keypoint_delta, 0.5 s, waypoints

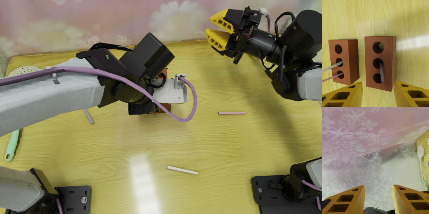R 126 386 391, -91 -5 41, -12 98 -14, 30. L -14 521 280, 25 90 35, 5 35 -94, 33. Camera 634, 2 90 43, 100 -2 0

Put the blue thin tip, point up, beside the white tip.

R500500500501495501499504499 L511534518479508478480514489
